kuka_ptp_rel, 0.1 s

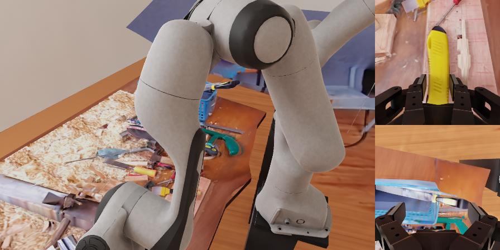R joints 0 -40 0 -155 0 113 45, 326 -227 300, -2 0 -100, -100 0 2, 85. L joints 20 25 27 -131 -41 120 131, 332 478 37, 4 -56 -83, -99 8 -10, 32. Camera 86 837 808, 25 -72 -65, -94 -33 0

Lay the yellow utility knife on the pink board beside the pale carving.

L: PTP_REL {A1 0.02, A2 -0.14, A3 0.09, A4 -0.06, A5 0.14, A6 -0.24, A7 -0.15}
L: GRIP(0.3)
